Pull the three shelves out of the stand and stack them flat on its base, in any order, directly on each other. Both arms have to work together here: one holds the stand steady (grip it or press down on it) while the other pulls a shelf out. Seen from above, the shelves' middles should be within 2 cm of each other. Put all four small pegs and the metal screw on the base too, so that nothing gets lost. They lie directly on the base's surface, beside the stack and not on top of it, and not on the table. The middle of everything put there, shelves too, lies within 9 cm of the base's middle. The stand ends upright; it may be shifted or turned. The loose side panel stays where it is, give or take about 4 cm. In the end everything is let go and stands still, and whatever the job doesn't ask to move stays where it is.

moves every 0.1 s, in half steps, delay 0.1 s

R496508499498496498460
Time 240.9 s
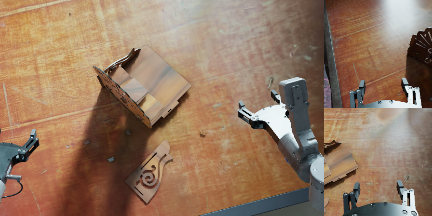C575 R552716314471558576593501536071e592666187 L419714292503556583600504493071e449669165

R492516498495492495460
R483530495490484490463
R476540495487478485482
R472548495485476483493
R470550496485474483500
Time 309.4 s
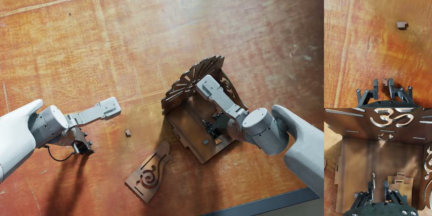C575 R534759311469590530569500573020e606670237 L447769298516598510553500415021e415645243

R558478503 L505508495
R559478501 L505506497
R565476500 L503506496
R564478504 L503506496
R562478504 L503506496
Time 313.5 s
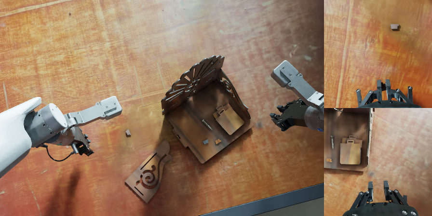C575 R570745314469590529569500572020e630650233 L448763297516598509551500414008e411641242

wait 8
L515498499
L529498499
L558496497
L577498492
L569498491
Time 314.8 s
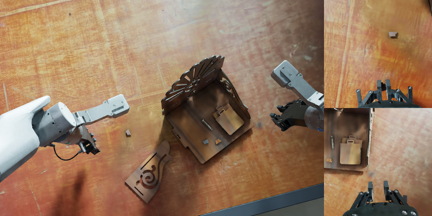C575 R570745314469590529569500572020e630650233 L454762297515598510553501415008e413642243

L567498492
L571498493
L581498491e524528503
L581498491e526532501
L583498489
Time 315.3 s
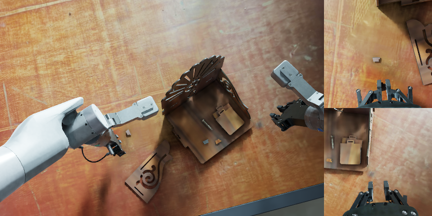C575 R570745314469590529569500572020e630650233 L470761296515598510552501415008e418647245

L581496491
L580498495
L582500499
L577502501
L574504506
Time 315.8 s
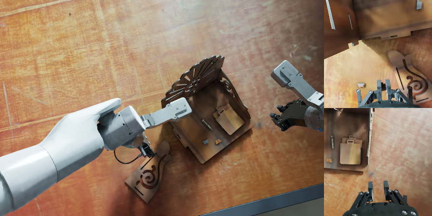C575 R570745314469590529569500572020e630650233 L489760296516598510552500415008e427653248

L575506512
L575506514
L573506514
L572506516
L568506515
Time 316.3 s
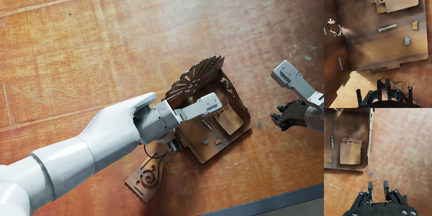C575 R570745314469590529569500572020e630650233 L506761300516598510552500415008e441657253

L543504508
L534508502
L534510504
L540508504
L530508504
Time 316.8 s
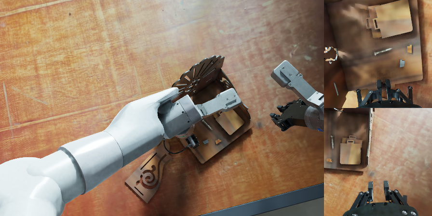C575 R570745314469590529569500572020e630650233 L517763303516598510552500415008e452658256

L522506502
L516510499
L513512498
L511514498
L511512498
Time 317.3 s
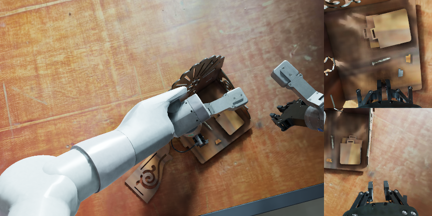C575 R570745314469590529569500572020e630650233 L520765304516598510552500415008e457659256

L509512496
L507512495
L505508497
L505504497
L505502497
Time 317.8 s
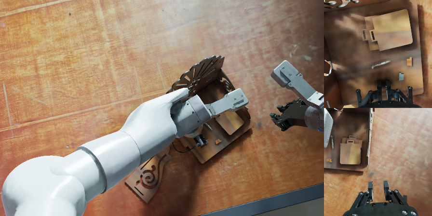C575 R570745314469590529569500572020e630650233 L521767304516598510552500415008e460659256

L505500497
L505500497
L505500497
L505500497
L505500497
L504500499
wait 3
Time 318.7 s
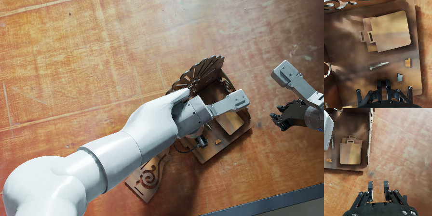C575 R570745314469590529569500572020e630650233 L522767304516598510552500414008e460659256

hold
L498500500500500500514
L498500500500500500514
L498488500500500500511
L498478500
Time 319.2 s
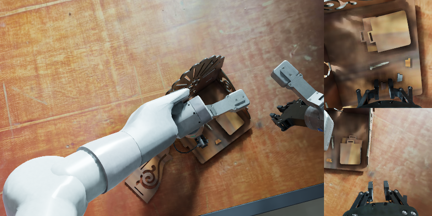C575 R570745314469590529569500572020e630650233 L522767304516598509552500414019e459660256

L489470496500492498500
L481466490500484498500
L470476478500474500500
L468486467500468500500
L461494460498464498500
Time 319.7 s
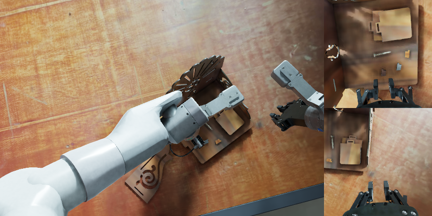C575 R570745314469590529569500572020e630650233 L516760300513598514565502424021e449663249

L459494458496464497500
L455494459498462498500e464530434
L459494460498462498500e467524439
L455494461498462500500
L458494462498462500500
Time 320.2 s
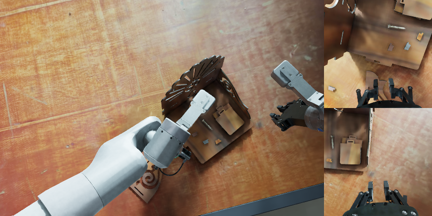C575 R570745314469590529569500572020e630650233 L506759292510598517585501447021e441671234

L458496463500462498500
L458496465500462498500e473506448
L457500478498462500500e478502465
L458500496500464500500
L462504515500464500500
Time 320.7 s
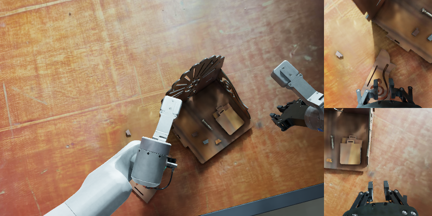C575 R570745314469590529569500572020e630650233 L495758285504598519598500479021e438674221

L461508525500464500500
L463510534500462500500
L463512534498462500500
L465510534498462500500
L465510536500462500500
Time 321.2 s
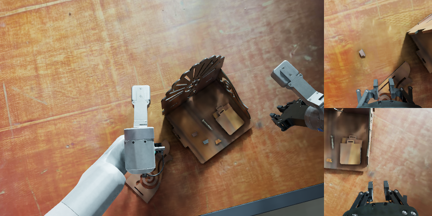C575 R570745314469590529569500572020e630650233 L486760292498598519599500513021e441676219

L467508534500464500500
L470508531500468500500e529506506
L477504526500476500500e526506505
L485506515500480500500
L485504513500482500500
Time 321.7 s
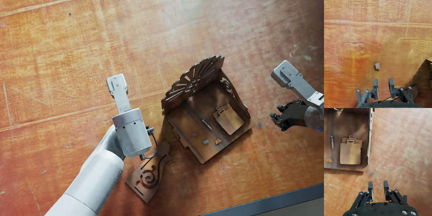C575 R570745314469590529569500572020e630650233 L479762300492598518592500539021e447677221

L485502513500486500500
L487502514500488500500
L490502512500490500500
L492500509500494500500
L492498509500494500500
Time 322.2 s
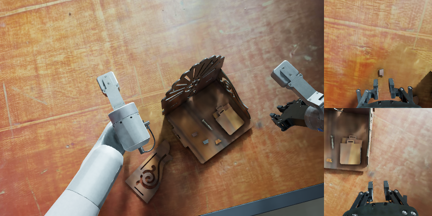C575 R570745314469590529569500572020e630650233 L476763302490598517588500548021e449677223

L492500511500490498500
L492500511500490498500
L495500507
L497498504
hold
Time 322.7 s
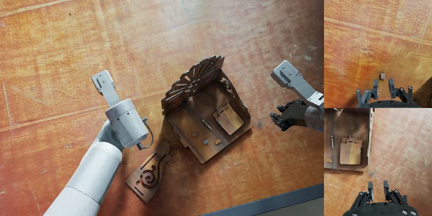C575 R570745314469590529569500572020e630650233 L475764304490598516585500553021e450677224

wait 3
L499506504500504500500
L499516506500508500500
L495522503500508502500
L496520501500506502500
L498518502500506502500
